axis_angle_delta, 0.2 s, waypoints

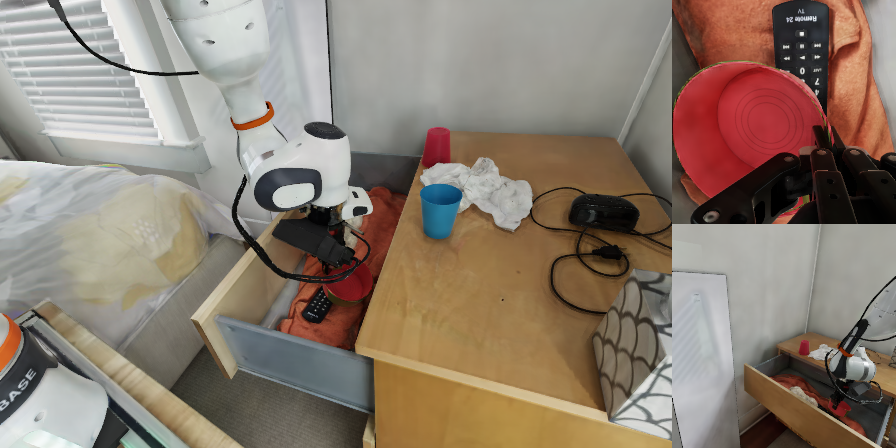R 499 -65 -117, 2 13 -99, -1 99 13, 5. Camera 59 -421 423, 65 47 -59, 53 -85 -9

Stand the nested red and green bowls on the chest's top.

position: -1.0 0.6 8.1; rotation: 0.47 0.74 0.47 1.8; gripper: 0.0
